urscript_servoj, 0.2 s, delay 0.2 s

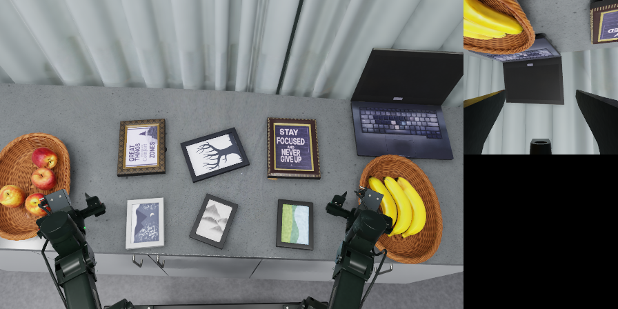R joints -28 55 39 -13 -2 -1, 298 -393 195, 78 -37 -51, 42 91 -1, 83. L joints 28 56 40 -15 2 2, 295 401 187, 78 36 -52, -42 91 0, 83. Camera -8 2 1135, 43 -4 -90, -1 -100 4
servoj([-0.4870, 0.9677, 0.6764, -0.2352, -0.0328, -0.0114]) # right
rq_move(2) # right
servoj([0.4878, 0.9770, 0.6915, -0.2532, 0.0373, 0.0390]) # left
rq_move(4) # left

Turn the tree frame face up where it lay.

halt
